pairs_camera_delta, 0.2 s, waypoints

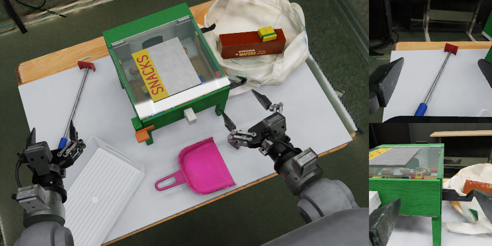R 122 -50 899, -51 -70 50, 84 -52 13, 88. L -303 6 897, -17 -76 62, 98 -21 0, 87. Camera 979, 0 -39 -92

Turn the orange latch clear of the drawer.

R: position x=-6 y=+9 z=+5 rotation rx=+6.3 ry=+2.0 rz=-5.7 grip=-8 | L: position x=+10 y=+5 z=-2 rotation rx=+0.1 ry=+8.0 rz=-2.3 grip=-13
